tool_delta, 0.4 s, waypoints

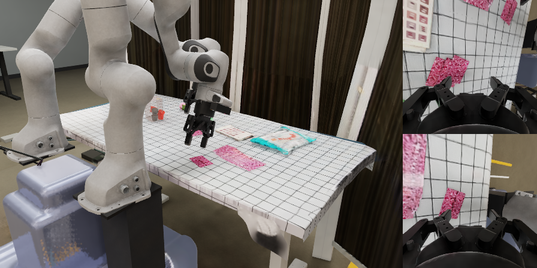R -21 449 1039, -25 91 -32, -58 -41 -71, 85. L -38 435 1343, -27 91 -32, -57 -42 -70, 85. Camera 524, 0 37 93, 100 0 0

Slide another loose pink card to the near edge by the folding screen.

R500500500 L506509561500500500500
